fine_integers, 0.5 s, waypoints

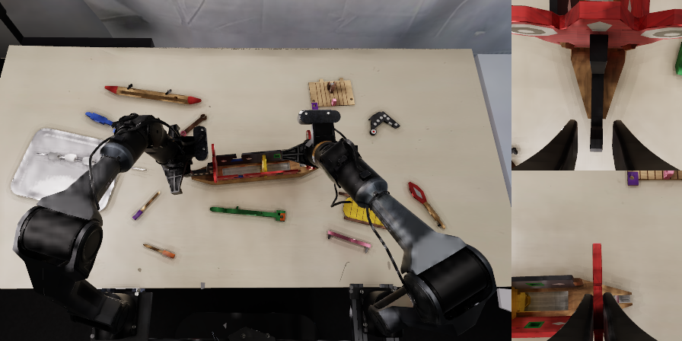R 352 -144 142, 48 5 -87, 9 -100 -1, 6. L 325 150 82, 3 -24 -97, -99 -10 0, 22. Camera 7 2 933, 34 -2 -94, 0 -100 2
35206,-14370,14234,-30097,-1262,-7804,582,32492,14998,8186,22067,-19875,2703,2181

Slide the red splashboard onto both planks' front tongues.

35284,-14598,12378,-30131,-1380,-7939,0,32320,14718,7805,21770,-19773,2594,2268
